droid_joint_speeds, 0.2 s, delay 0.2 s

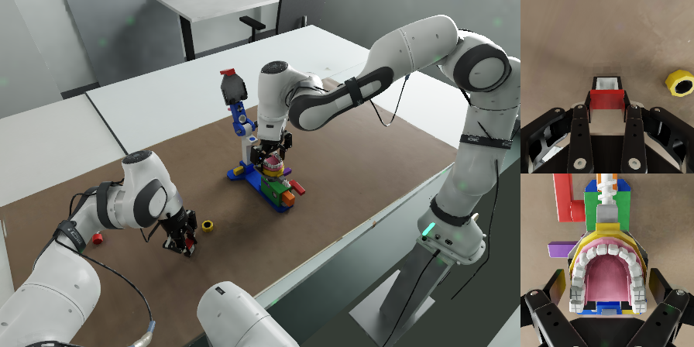R joints 16 13 32 -105 -9 118 -127, 425 33 145, 0 -1 -100, 1 100 -1, 87. L joints 94 68 -103 -145 55 100 -79, 368 379 47, -19 -13 -97, 55 -84 0, 37. Camera -175 522 868, 57 -42 -70, -59 -81 0

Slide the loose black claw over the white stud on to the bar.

[0.00, 0.00, 0.00, 0.00, 0.00, 0.00, 0.00, 0.00, -0.08, 0.00, -0.22, -0.05, -0.16, -0.08, -0.03, 1.00]
